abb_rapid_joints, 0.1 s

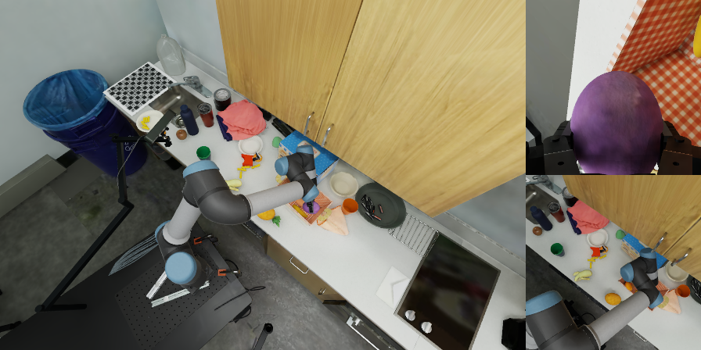R joints -200 -56 83 -100 -135 -130, 581 -258 155, -44 -59 -68, 72 22 -66, 47. Camera 123 -327 1272, 35 29 -89, 64 -77 0
MoveAbsJ [-200.3,-55.6,82.5,-100.2,-134.8,-130.1], vmax, fine, tool0;
g_MoveTo 46.6;

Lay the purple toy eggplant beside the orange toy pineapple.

MoveAbsJ [-200.4,-57.0,81.1,-97.3,-134.9,-130.1], vmax, fine, tool0;
g_MoveTo 6.4;
